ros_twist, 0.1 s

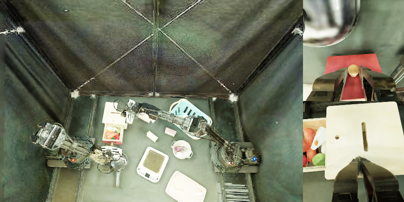R 228 204 125, 4 71 -70, 100 -6 0, 0. L 48 260 58, 52 5 -86, 3 100 7, 20. Camera -210 6 1259, 43 1 -90, 3 -100 0

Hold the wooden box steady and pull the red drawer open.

right_twist: {linear: {x: -0.003, y: 0.001, z: 0.010}, angular: {x: 0.00, y: 0.00, z: 0.00}}
right_gripper: {position: 0.000}
left_twist: {linear: {x: -0.003, y: 0.002, z: 0.005}, angular: {x: 0.00, y: 0.00, z: 0.00}}
left_gripper: {position: 0.000}
